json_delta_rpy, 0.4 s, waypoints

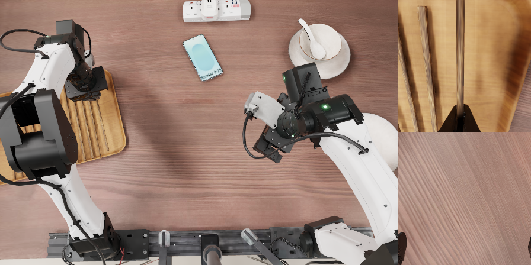R 254 -136 137, 18 30 -94, 87 -49 1, 96. L 394 309 33, -1 0 -100, 28 -96 0, 4. Camera 16 18 889, 30 1 -95, -1 -100 -1

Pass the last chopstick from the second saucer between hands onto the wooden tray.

{"right": {"position": {"x": -15.4, "y": -10.3, "z": -7.3}, "rotation": {"roll": -0.3, "pitch": 1.9, "yaw": -0.5}, "grip": 1.00}, "left": {"position": {"x": -6.5, "y": 3.8, "z": -15.7}, "rotation": {"roll": -0.6, "pitch": 0.8, "yaw": -0.8}, "grip": 0.00}}
